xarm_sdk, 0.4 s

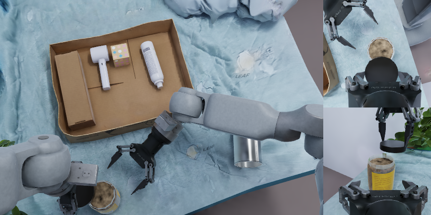R 297 119 77, -43 82 -37, 89 46 0, 101. L 288 221 148, 0 0 -100, -94 34 0, 82. Camera 93 53 1023, 38 -11 -92, -29 -96 0
right.set_servo_cartesian([296.7, 118.9, 77.4, -179.4, -68.3, 116.8])
right.set_gripper_position(846)
left.set_servo_cartesian([287.6, 221.1, 147.9, -179.9, 0.0, -109.6])
left.set_gripper_position(688)

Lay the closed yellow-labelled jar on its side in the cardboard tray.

right.set_servo_cartesian([294.2, 127.2, 74.3, -179.7, -68.3, 117.1])
left.set_servo_cartesian([286.9, 219.9, 148.6, -180.0, 0.1, -109.9])
left.set_gripper_position(582)
